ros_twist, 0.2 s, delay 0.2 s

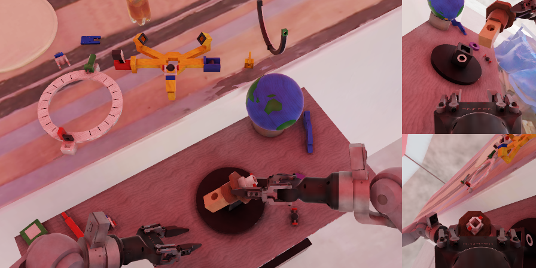R 403 6 77, -2 96 -29, 61 -22 -76, 64. L 314 90 -46, 43 -76 -49, -61 -64 47, 53. Camera 99 29 882, 45 8 -89, 18 -98 0

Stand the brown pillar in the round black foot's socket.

right_twist: {linear: {x: 0.027, y: 0.013, z: -0.006}, angular: {x: -0.72, y: -0.77, z: 0.57}}
right_gripper: {position: 0.023}
left_twist: {linear: {x: 0.000, y: 0.000, z: 0.000}, angular: {x: 0.00, y: 0.00, z: 0.00}}
left_gripper: {position: 0.053}
